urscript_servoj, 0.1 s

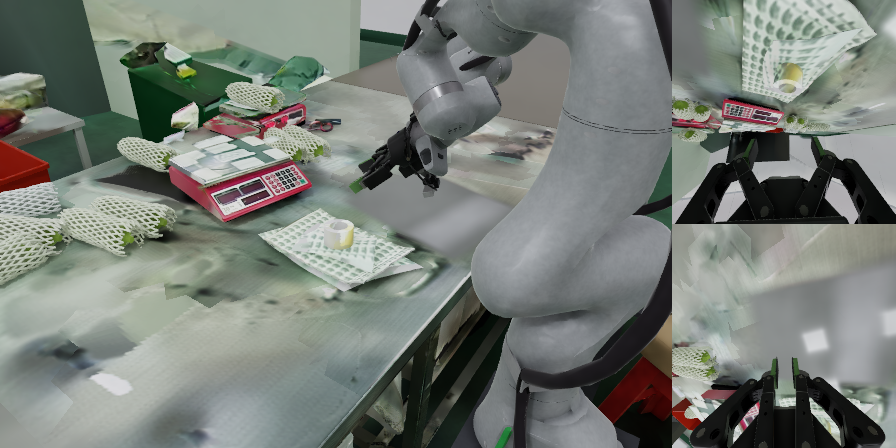R joints -6 -3 -8 -146 0 157 96, 494 -383 165, 22 -5 -97, -91 34 -23, 25. L joints -41 1 2 -139 81 139 54, 493 -8 207, 72 24 -66, -35 94 -4, 87. Camera -46 837 719, 49 -69 -53, -82 -58 0
servoj([-0.0999, -0.0465, -0.1406, -2.5519, 0.0087, 2.7359, 1.6821]) # right
rq_move(183) # right
servoj([-0.7098, 0.0197, 0.0269, -2.4287, 1.4091, 2.4313, 0.9377]) # left
rq_move(1) # left

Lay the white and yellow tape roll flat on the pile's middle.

rq_move(185) # right
servoj([-0.7158, 0.0208, 0.0207, -2.4331, 1.3539, 2.4033, 0.9870]) # left
rq_move(0) # left
